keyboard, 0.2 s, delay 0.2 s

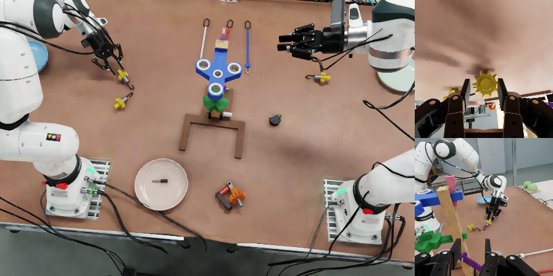R 236 741 629, -93 32 19, 25 17 95, 37. L -376 1116 793, 46 72 -52, 80 -7 60, 40. Camera 1153, 1 92 39, 100 -1 0

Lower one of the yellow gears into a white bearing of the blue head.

R> x1 L> x1
